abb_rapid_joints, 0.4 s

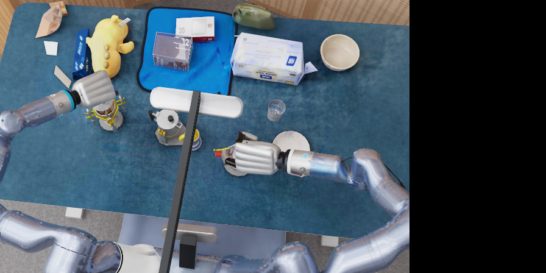R joints 34 -42 38 -107 23 -49 182, 318 -116 273, 36 7 -93, -21 98 0, 102, tips -21 68 139, -27 163 136, -27 82 75, -44 82 67, -61 88 57. L joints -16 -74 -80 -77 49 -44 103, 451 304 183, -15 -8 -99, 56 -83 -2, 13, tips 28 97 107, 58 117 132, 54 83 87, 90 89 99, 80 91 59. Camera -82 -48 1505, 32 3 -95, 11 -99 0
T_ROB_R: MoveAbsJ [34.3,-42.4,37.6,-107.2,23.3,-48.9,182.0], vmax, fine, tool0;
T_ROB_R: g_MoveTo 102.3;
T_ROB_R: Set_thumb [-21.5,68.1,138.9];
T_ROB_R: Set_index [-26.7,162.8,136.2];
T_ROB_R: Set_middle [-27.0,81.7,74.6];
T_ROB_R: Set_ring [-44.1,82.4,67.5];
T_ROB_R: Set_little [-60.5,87.9,56.7];
T_ROB_L: MoveAbsJ [-15.9,-74.5,-79.8,-77.4,49.4,-43.9,102.8], vmax, fine, tool0;
T_ROB_L: g_MoveTo 12.9;
T_ROB_L: Set_thumb [28.3,97.0,107.5];
T_ROB_L: Set_index [58.3,116.8,131.8];
T_ROB_L: Set_middle [54.2,82.8,86.8];
T_ROB_L: Set_ring [90.1,89.1,99.4];
T_ROB_L: Set_little [80.3,90.8,58.9];

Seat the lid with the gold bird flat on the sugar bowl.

T_ROB_R: g_MoveTo 104.2;
T_ROB_R: Set_thumb [-21.5,68.3,138.8];
T_ROB_R: Set_index [-26.8,162.6,136.3];
T_ROB_L: MoveAbsJ [-15.9,-75.7,-79.9,-76.2,49.3,-44.3,104.2], vmax, fine, tool0;
T_ROB_L: g_MoveTo 0.0;
T_ROB_L: Set_thumb [28.5,96.9,107.7];
T_ROB_L: Set_middle [54.2,82.8,86.7];
